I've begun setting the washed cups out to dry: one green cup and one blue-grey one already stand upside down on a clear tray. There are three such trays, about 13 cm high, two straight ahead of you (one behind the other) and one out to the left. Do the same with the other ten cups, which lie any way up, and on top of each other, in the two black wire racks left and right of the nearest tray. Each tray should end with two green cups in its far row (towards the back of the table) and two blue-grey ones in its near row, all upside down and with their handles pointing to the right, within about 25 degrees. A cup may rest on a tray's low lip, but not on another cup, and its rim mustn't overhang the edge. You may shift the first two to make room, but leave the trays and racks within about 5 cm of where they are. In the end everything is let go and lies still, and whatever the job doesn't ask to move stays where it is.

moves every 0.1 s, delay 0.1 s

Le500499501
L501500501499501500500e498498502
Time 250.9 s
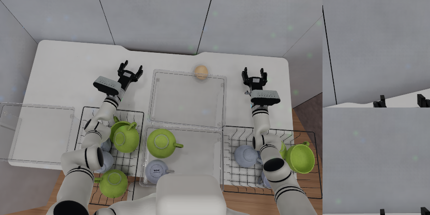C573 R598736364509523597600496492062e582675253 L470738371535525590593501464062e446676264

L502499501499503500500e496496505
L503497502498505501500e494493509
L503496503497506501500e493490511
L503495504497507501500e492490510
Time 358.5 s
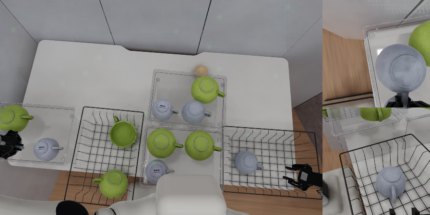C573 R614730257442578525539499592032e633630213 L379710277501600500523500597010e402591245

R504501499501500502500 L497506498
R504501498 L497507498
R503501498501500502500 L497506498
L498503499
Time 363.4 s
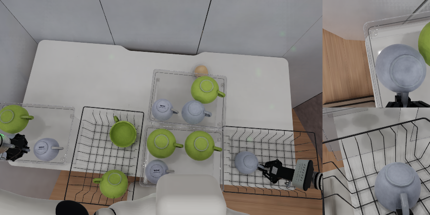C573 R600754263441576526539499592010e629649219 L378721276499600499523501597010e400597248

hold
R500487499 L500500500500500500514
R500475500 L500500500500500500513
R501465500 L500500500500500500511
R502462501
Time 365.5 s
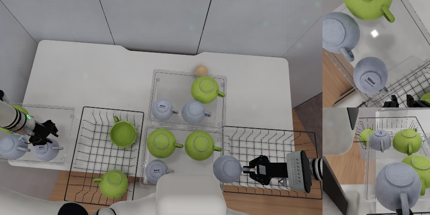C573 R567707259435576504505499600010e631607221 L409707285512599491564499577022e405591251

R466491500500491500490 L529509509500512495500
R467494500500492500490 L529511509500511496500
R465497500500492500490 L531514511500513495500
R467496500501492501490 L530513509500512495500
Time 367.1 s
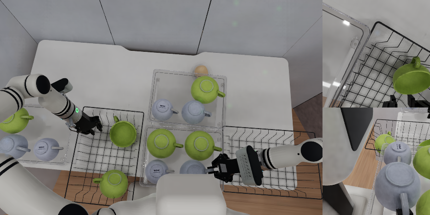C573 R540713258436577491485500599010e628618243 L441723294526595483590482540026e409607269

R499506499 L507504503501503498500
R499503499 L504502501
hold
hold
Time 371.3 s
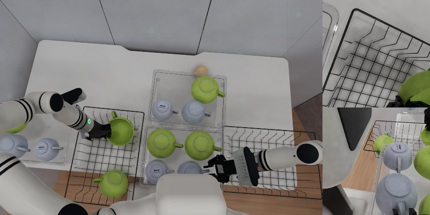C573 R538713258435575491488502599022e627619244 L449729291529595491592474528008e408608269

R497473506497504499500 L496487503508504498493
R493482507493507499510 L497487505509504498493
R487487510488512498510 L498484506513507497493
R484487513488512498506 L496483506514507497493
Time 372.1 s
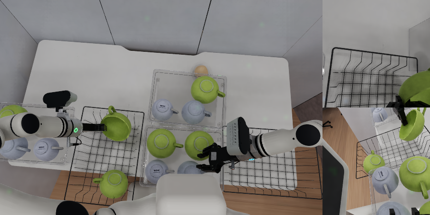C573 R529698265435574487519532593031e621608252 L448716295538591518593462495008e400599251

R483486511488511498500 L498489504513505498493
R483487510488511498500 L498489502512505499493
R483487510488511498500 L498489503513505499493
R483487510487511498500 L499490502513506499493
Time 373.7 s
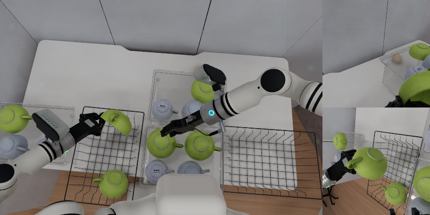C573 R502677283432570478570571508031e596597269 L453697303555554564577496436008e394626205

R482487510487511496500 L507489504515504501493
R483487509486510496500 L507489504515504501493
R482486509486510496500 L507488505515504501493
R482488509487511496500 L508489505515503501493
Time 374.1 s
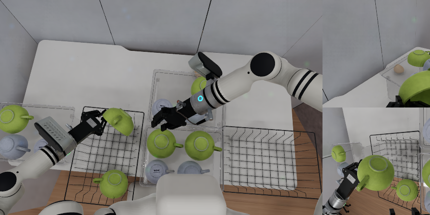C573 R495671288432569475573564477031e587596272 L456692304559539571571517432008e400640197

R482487509487511496500 L508489505515503502493
R490492505493505498500 L505493503508501500493
R490493504494504498500 L504494504508501500493
R490493504491507497500 L505494504510502502493
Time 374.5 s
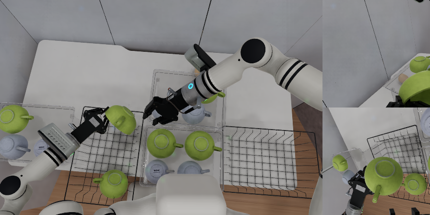C573 R490667291432568473572556459031e580595273 L458689306560530574568531433008e405649194

R488492505492506498500 L507493504509501500493
R493496502496503499500 L505495503505501500493
R495497502497503499500 L504496502504501500493
R495496503495504498500 L503495503506501501493
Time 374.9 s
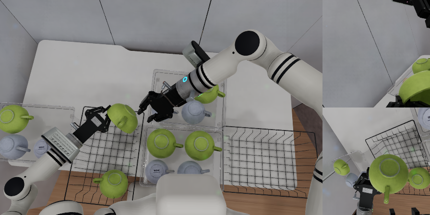C573 R487665293431567473570551449031e576596274 L460688307561524576566538435008e409654193

R494495503495503498500 L504495503506501500493
R493496502496503498500 L504495503505501500493
R494497502496503498500 L505495502505501500493
R494496502496503499500 L504495502505501500493
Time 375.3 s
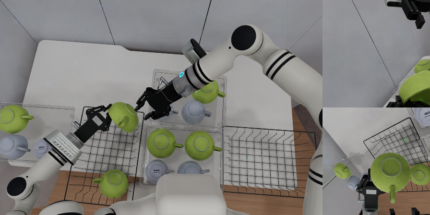C573 R485663295431567472568545442031e573596275 L461687308561519577564544437008e411657193

R496498501497502499500 L503496502503501500493
L502497501
L502498501
L501498501
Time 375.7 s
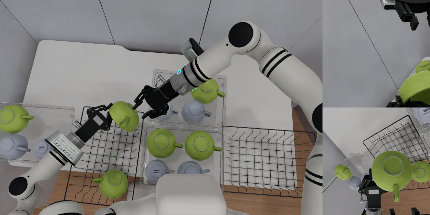C573 R484663295431567471567543440031e571597275 L461686308562518577564546438008e412659193

L501498500
L501498500
L501498500
L501498500
L501498500
L501498500
L501498500
L501498500
L501498501
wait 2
R491511496502498502500
R483522492503497503500
R483525488501497502500
R490515492
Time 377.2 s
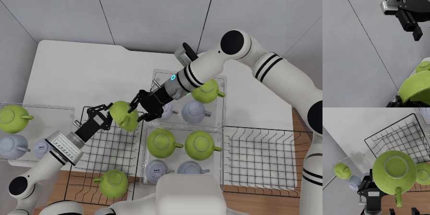C573 R480668293431566471568547443031e570599276 L462686308562517577564546438008e412659194

R491511494
R489512495501499501500
R489512494
R491510495
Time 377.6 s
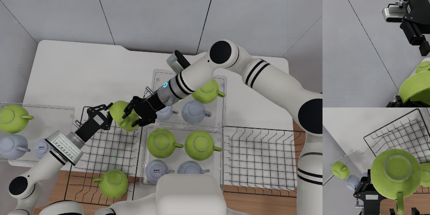C573 R475673291430566471568548444031e568601277 L462686308562517577564546438008e412659194

R493508496
R495505496
R495504497
R495504497
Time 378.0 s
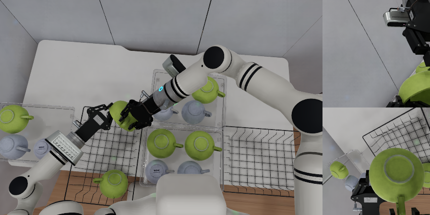C573 R473676290430566471568547444031e566603277 L462686308562517577564546438008e412659194

R494505497
R494505497
R496503497
R498500499500499500468
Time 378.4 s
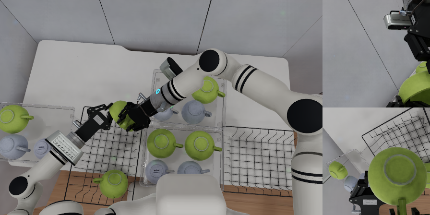C573 R471678289430566471568547444031e565604278 L462686308562517577564546438008e412659194

R499499499500499500468
R499499500501500500482
R500500499500500500490
R500500499500500500490
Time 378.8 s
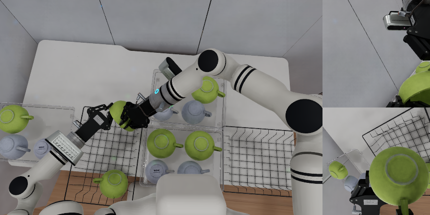C573 R471678289431566471568547444011e564604278 L462686308562517577564546438008e412659194

R500500499500499500490
hold
hold
hold
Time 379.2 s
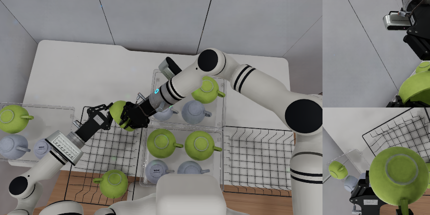C573 R471678289431566471568547445011e564604278 L462686308562517577564546438008e412659194

hold
L500500500500500500520
L500500500500500500520
L500501499500500500515
L500501499
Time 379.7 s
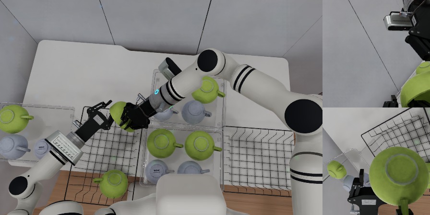C573 R471678288431566470569547445011e564604278 L462685308562517577564545438025e412659194

hold
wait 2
L490499488
L481497476499500501500
L476499472497500502500
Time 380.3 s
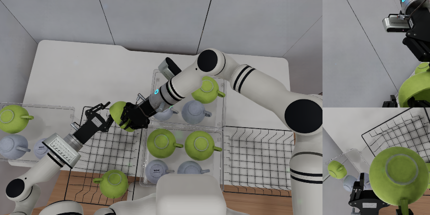C573 R471678289431566470569547445011e564604278 L460684305562517576564546438026e413657192

L485501482
R508503507507496500490 L492507488494502505506
R515507513513492500490 L495511488490504509506
R519509518515491500490 L494513487489504512500
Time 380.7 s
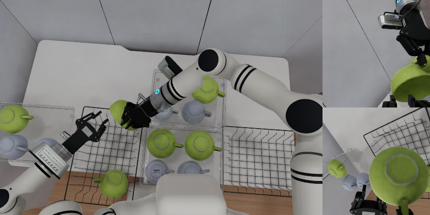C573 R472679290432568471571551452011e565604278 L454685298563525574560544434029e411650188

R519510518515490500490 L495513486489505513500
R519509517514490500490 L495513486488505513500
R519509517514490499490 L495514487488505512500
R519509517514490499490 L495514487488505512500
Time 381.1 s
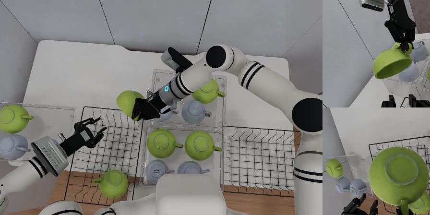C573 R480682297436573477577560476011e568604278 L452690293561547564549541423031e403635190

R519509517514490499490 L495513487489506512500
R520509517514490498490 L495513487489506512500
R520509518514490498490 L495513487488506512500
R519508518514489498490 L495513487488507512500
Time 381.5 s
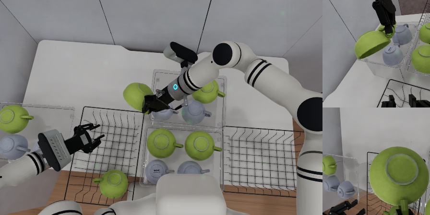C573 R487686303441579483579561502011e570605278 L450696288556566551538534414031e398619199

R519509518513489498490 L495512487489507512500
R519509517513489498490 L495512488489506511500
R520510517513488497490 L495512487488506511500
R519509517512488497490 L495511488489507511500
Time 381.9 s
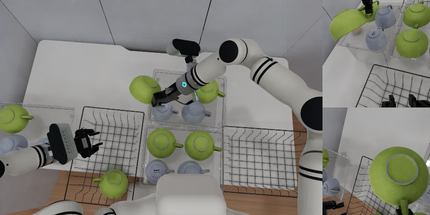C573 R495689310445583489578555529011e572605278 L448701283548581534528523407031e395606212

R518509517512488497490 L495511489489508511500
R519510515512488496490 L495511489489508511500
R519510515512488496490 L495509491490508511500
R519509517512488496490 L495509492490508511500
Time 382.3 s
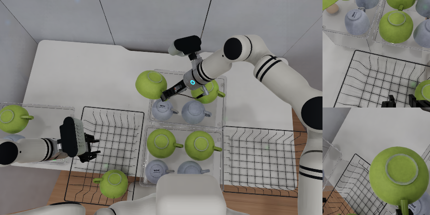C573 R502693316451587494572544553011e573607279 L446706276537592514518508402031e396598227

R519509518511488496490 L496509493490508510500
R519509517511487496490 L498509494490508509500
R519511516511487495490 L498509493489508509500
R519511516510487494490 L498509492489508509500
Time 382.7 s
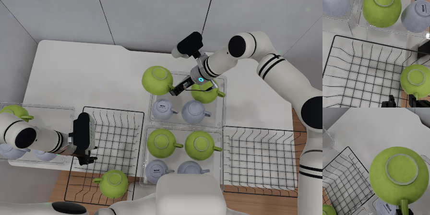C573 R510696323456590501561529573011e574608279 L443711271523597495510493401031e395603240

R519510516510487494490 L498510492489507509500
R519510515510487495490 L498511491489507508500
R519511515510487494490 L498511491488507508500
R519516516509488494490 L498510490488507509500
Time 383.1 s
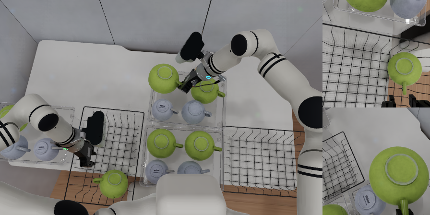C573 R518700330463593506546512588011e573611279 L440715267509597476503476403031e397613254

R516520514508489495490 L499509492489506508500
R512517509505493496490 L500506495493504504500
R506516503502497498490 L500505497495503503500
R503517501 L498504496496503503500
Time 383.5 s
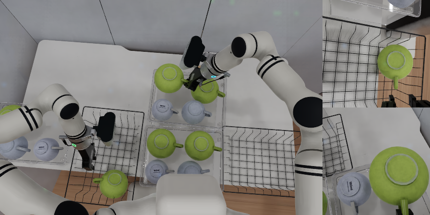C573 R523706335467594511533501594011e573615280 L439719263497593462500462407031e403621265

R503517500 L499504497497502503500
R502514500 L499503498497501502500
R502511501 L499502498497502502500
R503511500 L499502498498501502500
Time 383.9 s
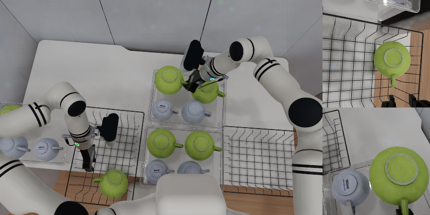C573 R523711335467594511533501594011e573618281 L439720262494591459499459409031e405623268

R503510500 L500502499498501501500
R503510500 L499502499498501501500
R502509501501499499490 L499502498498501502500
R502507501 L499501498
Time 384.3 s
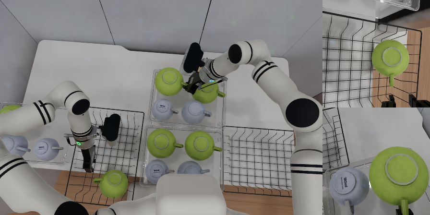C573 R523714335467594511533501594011e573620281 L439720261492590456499456410031e406624270

R502504500
R502503499
R502502500
R502502500
R502502500
R502502499
R502502500
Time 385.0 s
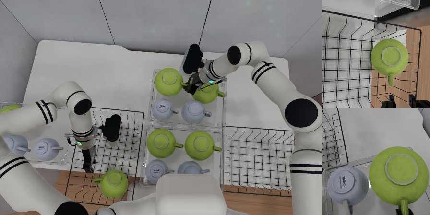C573 R523715335467594511532500595011e573620281 L438720261490589456499455410031e407625271

R503501500
R502501500
R502502500
R503501501
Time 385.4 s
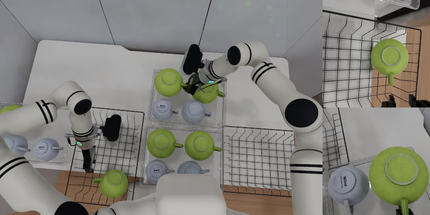C573 R523715335467594511532500595011e573620281 L438721261490589456499455410031e407626271

R503501501
R502505501 L499514494
R502509501499501499490 L498527488
R502510499 L498527485
R500510498 L498527485
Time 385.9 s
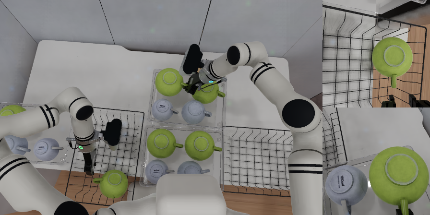C573 R523717335467594511533500594011e572622281 L437728258490589456499456410031e407629270

R500510499 L498528485
R501509500 L499525485498500499500
R502506500 L500514492
R502506500 L499512494
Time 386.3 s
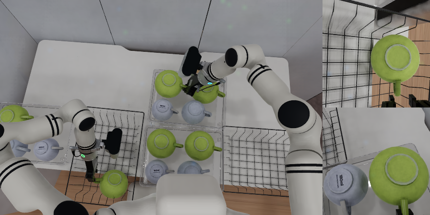C573 R523720335467594511533501594011e571624281 L437737253490589455498454411031e406635269

R502506500 L499513494
R502506500 L499513492
R502505500 L499511494
R502505500 L499509495
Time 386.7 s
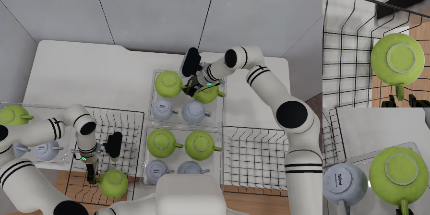C573 R523721335467594511533501594011e571625281 L436742251490589455498455411031e407637268

R502504500 L500506496
R502504500 L500505497
R502504500 L499506497
R502505500 L499507496
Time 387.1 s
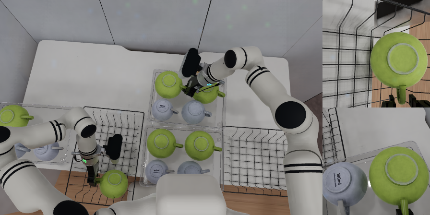C573 R523722335467594511533501594011e570626281 L436744250490589455498455411031e407639268

R502505500 L500506496
R501504499 L500504497500499500469
R501503500 L500502499500499500469
R502502500 L500501499500500500481
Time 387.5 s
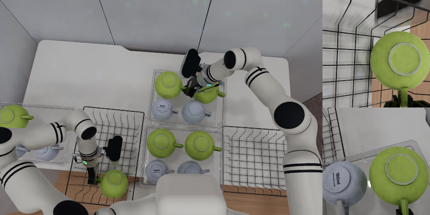C573 R523723335467594511533501594011e570627281 L436746249490589455498455411011e407640267

R502502500 L500500499500500500490
R502502499 L500500500500500500490
R502502499 L500501500500500500490
R502501500
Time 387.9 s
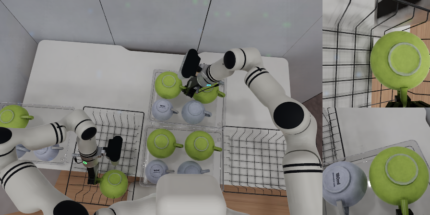C573 R523723335467594511533501594011e570627281 L436746249490589455498455411011e407640267

R503501501
R502501500
R502501500
R502501500
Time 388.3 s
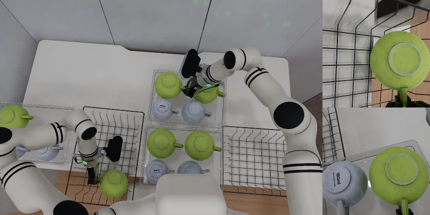C573 R523723335467594511533501594011e570627281 L436746249490589455498455411011e407640267

R502501501
R502501500
R502501500
R502501500500501499514 L500485500
R502501501500501499513 L500470500
R502501500500500499510 L499477501
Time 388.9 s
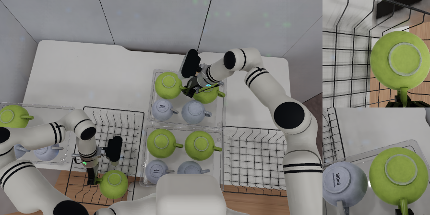C573 R523723335467594511534501594021e570627281 L436741249491589455498454411011e406637267

R502502499 L497477502501498501490
R502502499 L498468502501497501490
R502502499 L498462504501497501490
R501488499 L497472507504491503490
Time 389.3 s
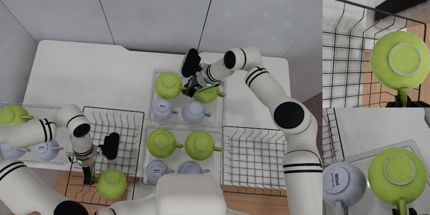C573 R523723335467594511534501594022e570626281 L436731249492589455501455411011e404629266

R501474498 L495482511507485505490
R502464501 L495487511506485505490
R503463502 L496489509505486504490
R503472502 L498493506504489503490
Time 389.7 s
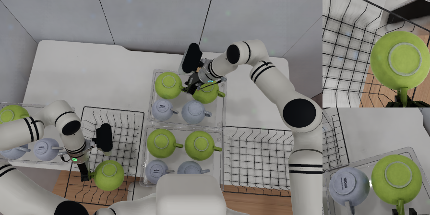C573 R523713334467594510534501594022e572619281 L435724253494592461521463410011e401619263

R502486501500500499539 L497492507505488503490
R502496500500500499539 L497490509506485504490
R501498500500500500526 L495489511506483504490
R501498499500500500507 L495489511506483504490
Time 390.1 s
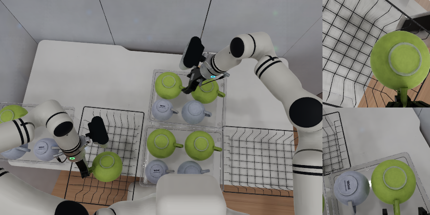C573 R523707335467594511534501594058e572615280 L434721257497595468541472413011e400613260

R502499499 L494490511506482504490
R502499500 L495490511506483504490
R502499500 L495490511505483504490
R501498500 L495489511505483503490
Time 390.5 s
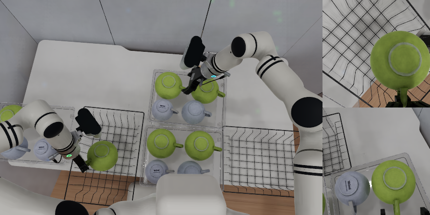C573 R523706335467594511534501594061e573615280 L433718262499597475564482425011e399606255

R501498500 L495490511506482504490
R501498499 L494490511506482504490
R502498500 L494491511505484503490
R501498500 L493491511505483504490
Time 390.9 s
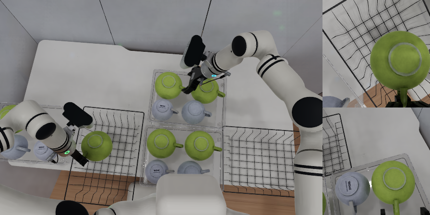C573 R523705335467594511534501594061e573614280 L431714267500599483582491444011e400601251

R501498500 L493492511505482504490
R501498500 L493492512505483503490
R501498500 L493492512505483503490
R501498499 L493492512505482503490
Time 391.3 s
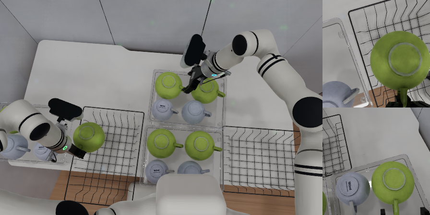C573 R523704335467594511534501594061e573613280 L428711271498599489594498467011e401596249

R501499499 L494493512505483503490
R502499500 L493493511504483503490
R501498500 L493494511504483503490
R501498500 L493494513505482503490
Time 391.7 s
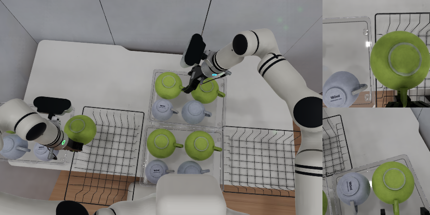C573 R523703335467594511534501594061e573613280 L426709276496600495600503494011e402593247

R501498500 L493495513505483503490
R502498500 L493495512504483503490
R501498499 L493495512504483503490
R501498500 L492496513504483502490
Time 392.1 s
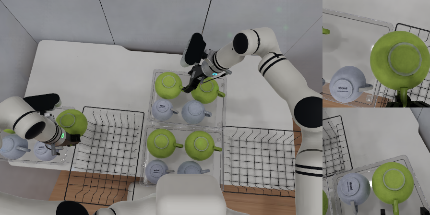C573 R523702335467594511534501594061e573612280 L423707281493600500597507525011e402592247

R501498500 L492497512504483502490
R501498500 L492497512504482502490
R502498500 L493497512504483501490
R502498500 L493497512503482501490
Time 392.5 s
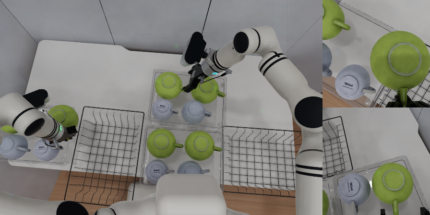C573 R523701335467594511534501594061e573612280 L420706285491600503588507547011e403592248

R501499499 L493497512503482501490
R501499499 L494497512503482501490
R501498499 L493497511502482500490
R501498500 L493498512502483500490
